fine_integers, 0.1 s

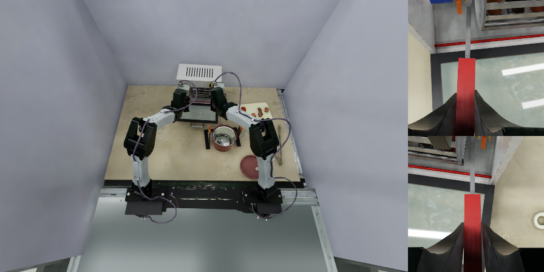R 515 -57 125, 81 9 -58, 10 -100 -2, 18. L 519 121 117, 83 -16 -53, -19 -98 0, 18. Camera -156 20 979, 47 -1 -88, 1 -100 2
51501,-5712,12549,-27402,-1220,-14055,1811,51876,12073,11688,26579,-2446,14704,1790

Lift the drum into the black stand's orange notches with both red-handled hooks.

51554,-5531,15258,-26810,-929,-14824,0,51750,11593,14363,25937,-2409,15410,0
